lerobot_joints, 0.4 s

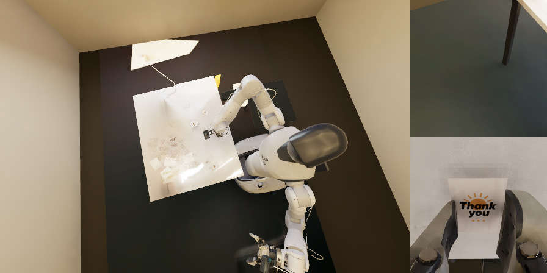R joints -127 53 102 -116 56 27 41, 344 -284 38, 1 -1 -100, 5 -100 1, 28. L joints 102 -56 -153 -122 0 -29 -80, 351 449 322, 89 -36 -27, -37 -93 1, 126. Camera 505 16 1307, -4 -22 -97, -98 18 0
{"right_j1.pos": -127.3, "right_j2.pos": 53.4, "right_j3.pos": 102.4, "right_j4.pos": -115.9, "right_j5.pos": 55.7, "right_j6.pos": 26.5, "right_j7.pos": 41.1, "right_grip.pos": 22, "left_j1.pos": 101.6, "left_j2.pos": -55.5, "left_j3.pos": -153.2, "left_j4.pos": -121.7, "left_j5.pos": 0.4, "left_j6.pos": -29.2, "left_j7.pos": -80.3, "left_grip.pos": 100}

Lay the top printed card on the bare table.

{"right_j1.pos": -130.0, "right_j2.pos": 53.3, "right_j3.pos": 102.6, "right_j4.pos": -116.4, "right_j5.pos": 55.3, "right_j6.pos": 26.4, "right_j7.pos": 38.5, "right_grip.pos": 13, "left_j1.pos": 101.6, "left_j2.pos": -55.5, "left_j3.pos": -153.2, "left_j4.pos": -121.7, "left_j5.pos": 0.4, "left_j6.pos": -29.2, "left_j7.pos": -80.3, "left_grip.pos": 100}
